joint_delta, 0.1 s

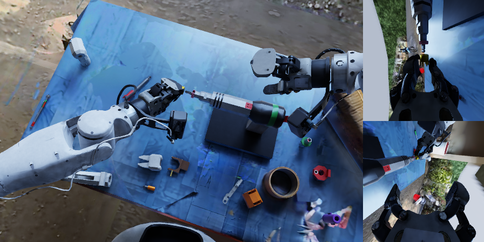R joints 22 -54 -34 -54 -94 5 -73, 542 -128 280, -1 90 -45, 0 45 90, 120. L joints 34 -47 -19 -100 103 -10 -17, 541 56 149, 72 -58 -37, -43 5 -90, 21. Camera 232 -15 857, 30 5 -95, 17 -98 0

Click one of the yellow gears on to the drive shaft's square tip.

R500500500500500500500501 L501495501497502502496479
